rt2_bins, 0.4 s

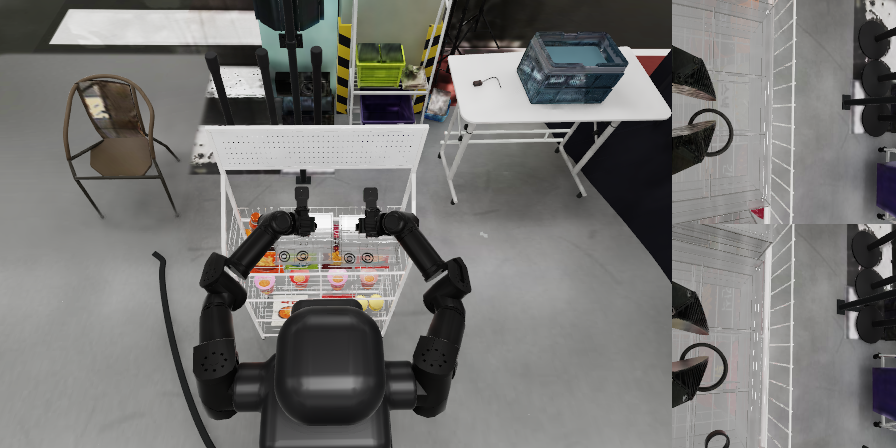R 636 -154 114, 48 1 -87, 2 -100 0, 20. L 641 77 114, 48 1 -88, 2 -100 0, 19. Camera -150 -6 1402, 53 -2 -85, -2 -100 2

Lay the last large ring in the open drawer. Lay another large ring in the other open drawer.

0 128 128 128 128 128 128 204 128 127 128 128 128 128 205
